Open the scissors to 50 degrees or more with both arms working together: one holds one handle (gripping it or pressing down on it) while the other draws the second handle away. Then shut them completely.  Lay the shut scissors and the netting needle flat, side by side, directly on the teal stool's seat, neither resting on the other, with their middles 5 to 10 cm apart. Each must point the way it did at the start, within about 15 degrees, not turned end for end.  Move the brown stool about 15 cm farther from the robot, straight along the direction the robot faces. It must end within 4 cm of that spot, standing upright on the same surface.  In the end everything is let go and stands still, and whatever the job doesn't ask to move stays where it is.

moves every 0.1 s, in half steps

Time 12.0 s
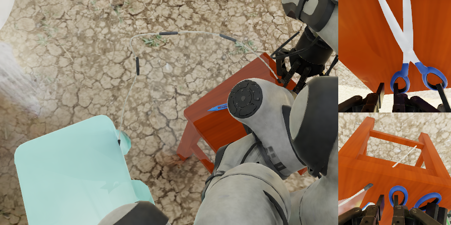C568 R570773372472588462580499440019e565643301 L584774354555581520464502593019e499659259

R497510497 L498504506
R497508497e499500502 L498502506e490496515
R499512497 L496506505
R499512497e500500504 L496504505e493498512
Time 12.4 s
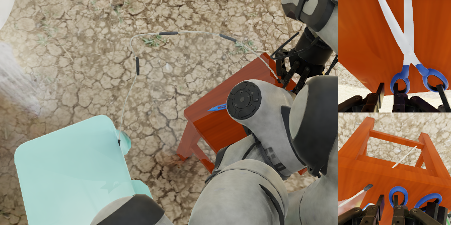C568 R570773372472588462580499439019e565644301 L584775354556581520464502593019e498658261

R499514497 L496508505
R497512497e500500504 L496506505e496500511
R497514497 L496510505
R497510497e500500504 L496510505e497502514
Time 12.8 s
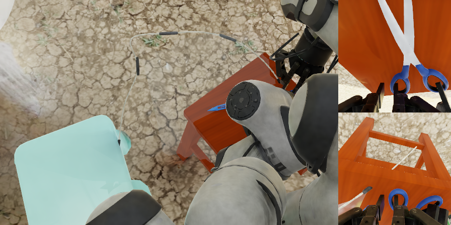C568 R570775372472588462580499439019e565644302 L584775354556580520464502593019e497658262

R500500500 L500500500500500500500
R500500500
hold
hold
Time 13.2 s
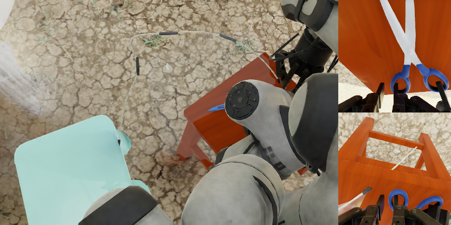C568 R570775372472588462580499439019e565644302 L584774354557580519464503593019e496658263

hold
Le507502494
Le507502492
hold
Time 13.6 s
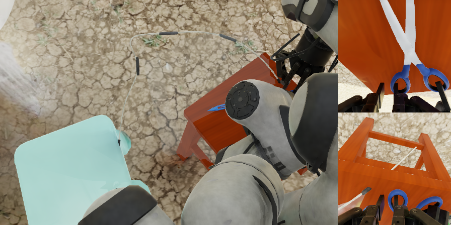C568 R570775372472588462579499439019e565644302 L584774354557580519464503593019e496658263

hold
hold
R496500500 L499504502
L499504502
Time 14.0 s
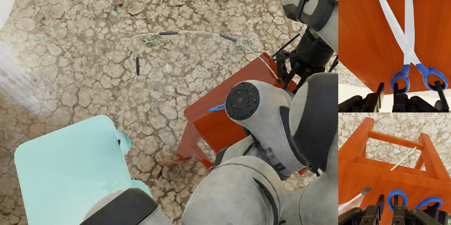C568 R570775372472588462579499439019e565644302 L584774354556580520464502593019e496658262

L501504503
L501506503
L504506501
L504506501
R496498500 L504506501
